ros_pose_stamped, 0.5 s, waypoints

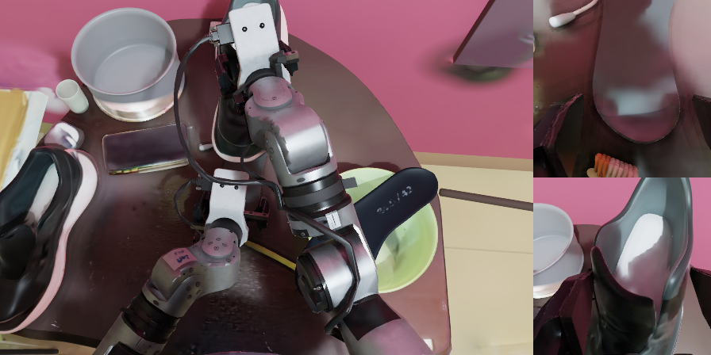R 478 22 211, 84 19 -51, 24 -97 3, 68. L 332 48 28, 74 -10 -67, -15 -99 -1, 79. Camera 102 0 729, 35 0 -94, 0 -100 0
right_pose: {position: {x: 0.4785, y: 0.0215, z: 0.2107}, orientation: {x: -0.860, y: -0.113, z: -0.495, w: 0.046}}
right_gripper: {position: 0.0677}
left_pose: {position: {x: 0.3316, y: 0.0477, z: 0.0282}, orientation: {x: 0.911, y: -0.069, z: 0.407, w: 0.025}}
left_gripper: {position: 0.0785}

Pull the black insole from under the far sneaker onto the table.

right_pose: {position: {x: 0.4785, y: 0.0216, z: 0.2107}, orientation: {x: -0.860, y: -0.113, z: -0.495, w: 0.046}}
right_gripper: {position: 0.0265}
left_pose: {position: {x: 0.3374, y: 0.0482, z: 0.0065}, orientation: {x: 0.911, y: -0.067, z: 0.407, w: 0.024}}
left_gripper: {position: 0.0798}
